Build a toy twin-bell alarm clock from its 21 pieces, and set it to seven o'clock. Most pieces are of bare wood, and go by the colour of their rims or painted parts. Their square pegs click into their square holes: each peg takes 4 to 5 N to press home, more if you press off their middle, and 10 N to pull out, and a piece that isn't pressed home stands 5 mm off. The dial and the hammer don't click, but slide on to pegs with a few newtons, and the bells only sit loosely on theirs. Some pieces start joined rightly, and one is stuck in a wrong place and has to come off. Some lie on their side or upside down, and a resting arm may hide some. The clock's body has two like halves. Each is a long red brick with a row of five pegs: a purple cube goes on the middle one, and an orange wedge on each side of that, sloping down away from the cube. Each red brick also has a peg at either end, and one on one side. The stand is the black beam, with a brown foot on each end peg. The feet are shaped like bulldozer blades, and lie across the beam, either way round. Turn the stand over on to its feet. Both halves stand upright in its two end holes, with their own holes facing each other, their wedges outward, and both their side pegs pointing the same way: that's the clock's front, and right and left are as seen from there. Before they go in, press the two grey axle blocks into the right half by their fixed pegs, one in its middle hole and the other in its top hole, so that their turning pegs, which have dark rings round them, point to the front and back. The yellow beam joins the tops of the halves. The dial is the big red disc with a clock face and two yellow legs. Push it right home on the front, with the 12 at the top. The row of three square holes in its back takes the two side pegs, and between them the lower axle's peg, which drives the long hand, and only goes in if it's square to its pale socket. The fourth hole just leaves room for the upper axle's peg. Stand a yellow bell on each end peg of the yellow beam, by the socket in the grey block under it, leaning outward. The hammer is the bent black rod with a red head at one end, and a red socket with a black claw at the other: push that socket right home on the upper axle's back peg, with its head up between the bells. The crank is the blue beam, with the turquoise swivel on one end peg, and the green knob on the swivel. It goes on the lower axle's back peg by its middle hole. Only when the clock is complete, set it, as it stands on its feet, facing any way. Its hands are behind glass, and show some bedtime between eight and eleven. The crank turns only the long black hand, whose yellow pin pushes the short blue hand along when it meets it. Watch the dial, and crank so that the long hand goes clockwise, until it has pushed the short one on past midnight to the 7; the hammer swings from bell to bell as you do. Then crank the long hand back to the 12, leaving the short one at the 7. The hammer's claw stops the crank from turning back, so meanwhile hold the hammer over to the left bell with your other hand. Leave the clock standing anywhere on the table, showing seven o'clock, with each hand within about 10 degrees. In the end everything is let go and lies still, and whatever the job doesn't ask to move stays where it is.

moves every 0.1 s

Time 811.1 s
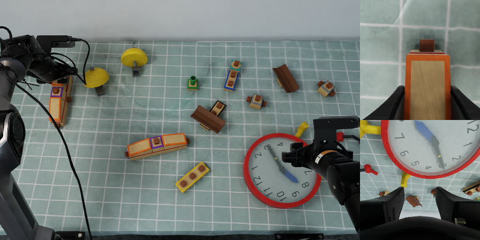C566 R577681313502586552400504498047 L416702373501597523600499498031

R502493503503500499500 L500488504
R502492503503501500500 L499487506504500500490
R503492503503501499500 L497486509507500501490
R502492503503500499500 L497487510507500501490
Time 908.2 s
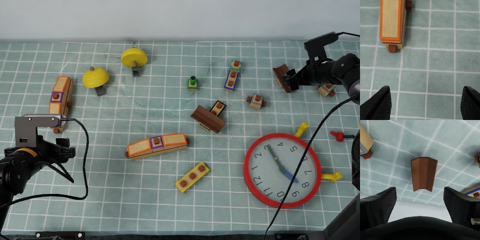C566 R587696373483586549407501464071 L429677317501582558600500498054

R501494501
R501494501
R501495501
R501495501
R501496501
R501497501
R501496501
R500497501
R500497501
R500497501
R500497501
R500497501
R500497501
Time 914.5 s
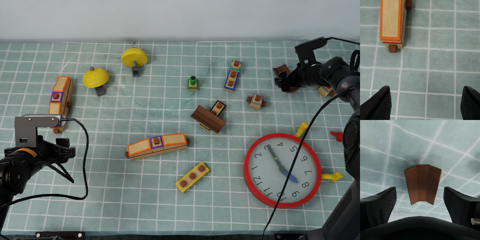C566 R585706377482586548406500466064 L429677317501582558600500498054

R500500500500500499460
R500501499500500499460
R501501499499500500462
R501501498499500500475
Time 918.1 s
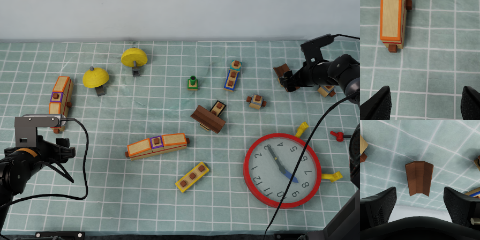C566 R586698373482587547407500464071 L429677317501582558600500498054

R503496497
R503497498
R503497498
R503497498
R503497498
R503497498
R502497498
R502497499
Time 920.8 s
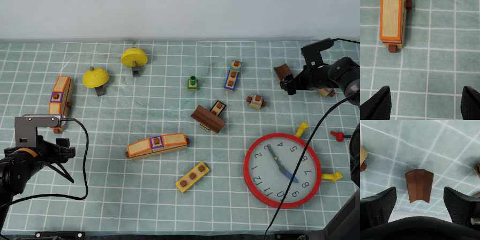C566 R586702371482588544407499465071 L429677317501582558600500498054

R497508507
R497507509
R497507510
R497508511
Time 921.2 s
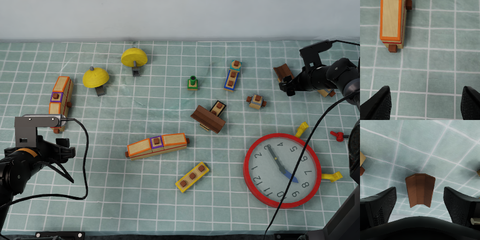C566 R587704372482588543406499465071 L429677317501582558600500498054

R497509511
R496508511
R496508511
R496508511
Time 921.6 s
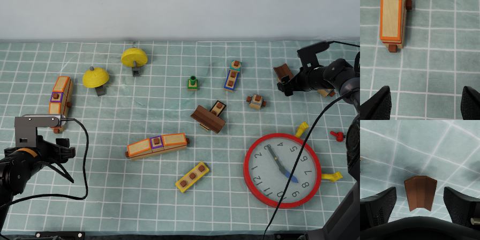C566 R586707373482588543406499465071 L429677317501582558600500498054

R496508511
R496508510
R496508510
R497506509
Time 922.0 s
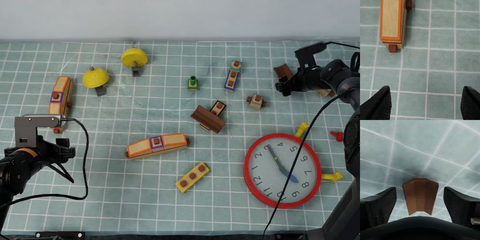C566 R586709374482588543406499465071 L429677317501582558600500498054

R497506509
R497506510
R497504509
R497503507
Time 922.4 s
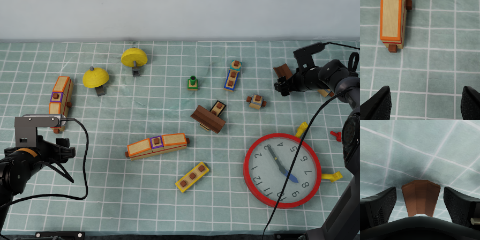C566 R585711375482588543406499465071 L429677317501582558600500498054

R498501506
R498501506
R498501506
R498501506
R498501506
R498501506
R498501506
R498501505
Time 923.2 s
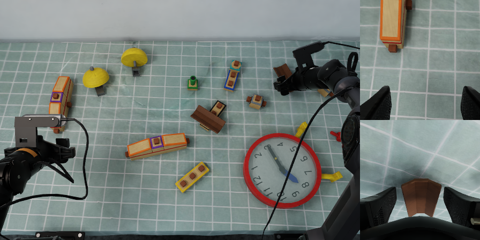C566 R585711376482588544407499464071 L429677317501582558600500498054

R499501503
hold
hold
hold
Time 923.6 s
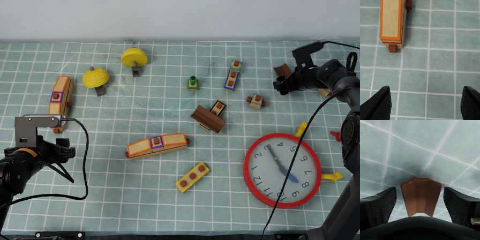C566 R585711376482588545407499464071 L429677317501582558600500498054

R500500501500500500460
R500500501500500500460
R500500500500500500460
R499500500499500500460
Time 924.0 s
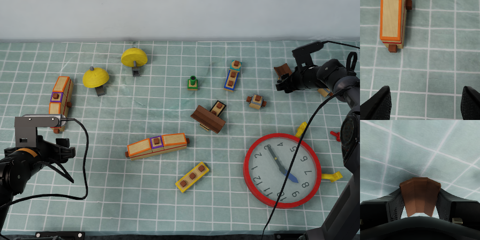C566 R585711377482588545407500464043 L429677317501582558600500498054

R499500500499500500460
R500500499499501500460
R500501498
R500501498
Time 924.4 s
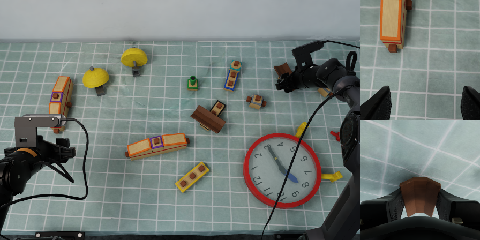C566 R585711377483587545406500465043 L429677317501582558600500498054

R499501498
R499501498
hold
hold
hold
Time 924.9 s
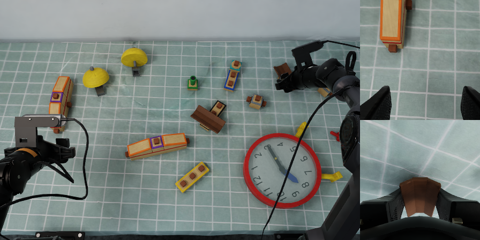C566 R585711377483588545406499465043 L429677317501582558600500498054

hold
R499493499 L505499505499501498500
R498485499500499501490 L511498510499502496500
R485477496500495501490 L522497518498505494500
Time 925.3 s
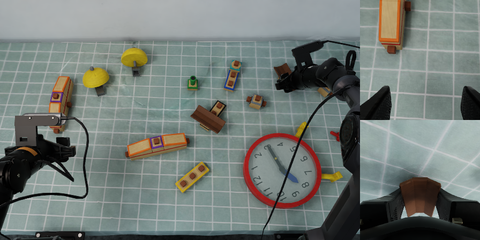C566 R584710376482588544406499465043 L430677318503582557600498498054

R472470495501491500490 L532495526498506491500
R452470489501486500490 L545496534497508488500
R438473484500482500490 L554497539496509486500
R431478476499479500490 L560499541495509485500
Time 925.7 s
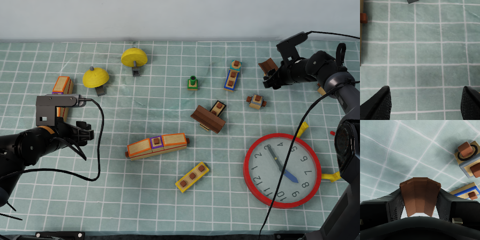C566 R569701374476587542413500451043 L444677327518584551598486490054

R430484470499478500490 L563502539495508485500
R432488464499477500490 L566505535495508486500
R434489462499477500490 L567508532495507487500
R441492463499479501490 L568511528494507488500
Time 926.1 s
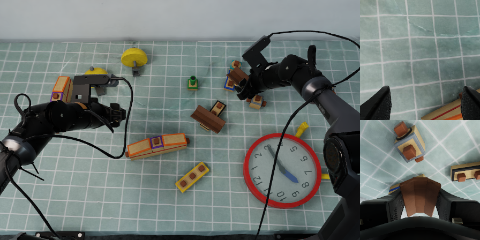C566 R546697364467588534428500430043 L465680337534584542594471483054

R448495464499482501490 L568514525494506488500
R462503471500486501490 L569517520493505489500
R473509477500489501490 L569519517493505489500
R486511487500494501490 L562519512494504491500
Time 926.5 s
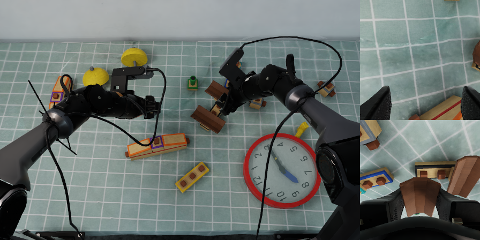C566 R533698355461588527441498419043 L486687343545583531589459480054

R494510495 L556518509494503492500
R498507499 L545515505496503494500
R500505499 L538512504497502495500
R500504499 L527508503498501496500
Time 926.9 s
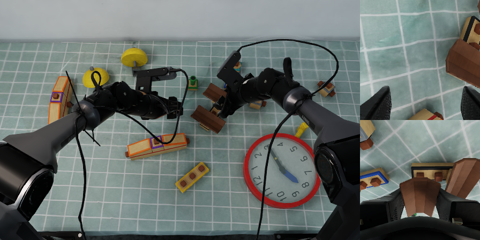C566 R532700354460588527442499419043 L499693344551582525586453480054

R500503499 L521505503499501497500
R500503499 L513502503
R500503499 L509500503
R500502499 L507500503
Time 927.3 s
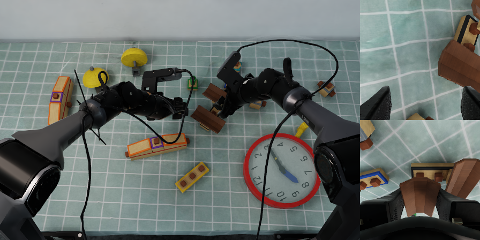C566 R532700354460588527442499419043 L502694344552582524585452481054

R500502499 L506500503
L506499503
L506499502
L506499502
L506499502
L506499502
L506499502
L506499502
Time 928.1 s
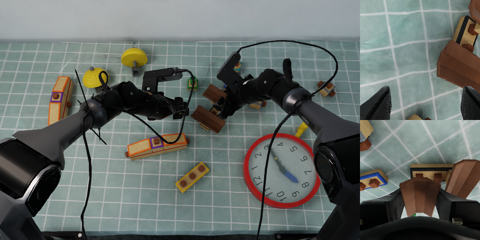C566 R532700354460588527442499419043 L503694344552582524585451480054

L504500502
L503500502
hold
hold
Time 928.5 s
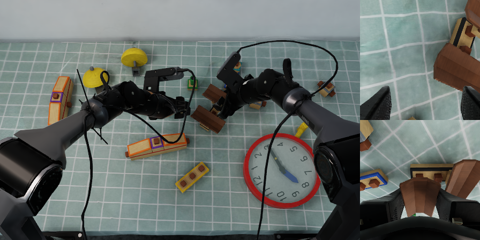C566 R532700354460588527442499419043 L504694344553582524585451480054

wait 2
R502502499
R504504499
R504505499
R505505499
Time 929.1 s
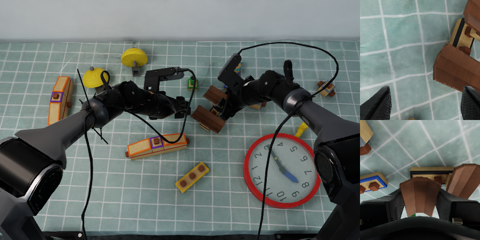C566 R533702353460588527442498418043 L504694344553581524585451480054

R503506500
R502507500
R501505501
R501502501
